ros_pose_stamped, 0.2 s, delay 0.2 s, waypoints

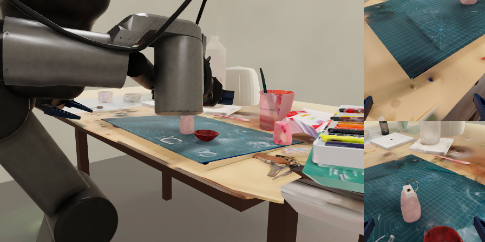R 245 -156 116, 60 75 -29, 77 -63 -4, 101. L 91 231 36, 78 -53 -34, -56 -83 0, 101. Camera -142 -729 222, 51 83 -22, 85 -52 0
right_pose: {position: {x: 0.2447, y: -0.1562, z: 0.1158}, orientation: {x: -0.729, y: -0.333, z: -0.533, w: 0.270}}
right_gripper: {position: 0.1010}
left_pose: {position: {x: 0.0910, y: 0.2313, z: 0.0365}, orientation: {x: 0.782, y: -0.241, z: 0.550, w: 0.170}}
left_gripper: {position: 0.1010}

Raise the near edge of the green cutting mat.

right_pose: {position: {x: 0.2147, y: -0.1483, z: 0.1045}, orientation: {x: -0.711, y: -0.315, z: -0.562, w: 0.283}}
left_pose: {position: {x: 0.0909, y: 0.2312, z: 0.0364}, orientation: {x: 0.779, y: -0.242, z: 0.552, w: 0.173}}
